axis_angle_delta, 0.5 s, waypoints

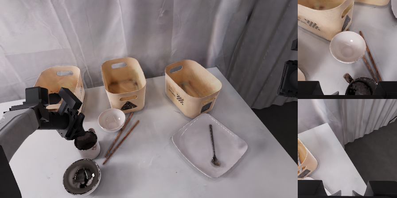R 298 -472 258, 63 -38 -67, -52 -85 -1, 21. L 453 192 96, 34 -63 -69, -88 -47 -1, 32. Camera -24 63 703, 67 -19 -72, -27 -96 0

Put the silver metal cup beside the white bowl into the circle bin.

right position: 0.0 0.0 0.0; gripper: 2.1
left position: 0.4 0.3 -2.5; rotation: 0.50 0.26 0.83 2.0; gripper: 3.2
